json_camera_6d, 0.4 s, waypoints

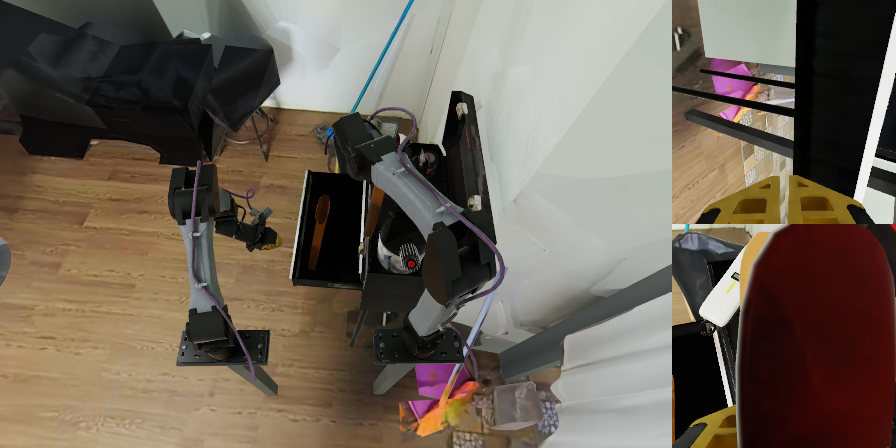R 121 -145 886, 40 -18 90, 91 21 -36, 13. L -181 59 1147, 86 31 41, 51 -42 -75, 0. Camera 908, 1 -51 -86
{"right": {"position": [0.121, -0.145, 0.886], "rotation": [0.122, -0.963, -0.241, 0.910, 0.205, -0.359], "gripper": 0.013}, "left": {"position": [-0.181, 0.059, 1.147], "rotation": [0.059, -0.856, 0.513, 0.510, -0.416, -0.753], "gripper": 0.000}}

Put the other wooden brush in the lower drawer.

{"right": {"position": [0.051, -0.081, 1.023], "rotation": [0.023, -0.988, -0.152, 0.925, 0.079, -0.372], "gripper": 0.000}, "left": {"position": [-0.181, 0.059, 1.147], "rotation": [0.059, -0.855, 0.515, 0.510, -0.417, -0.752], "gripper": 0.000}}
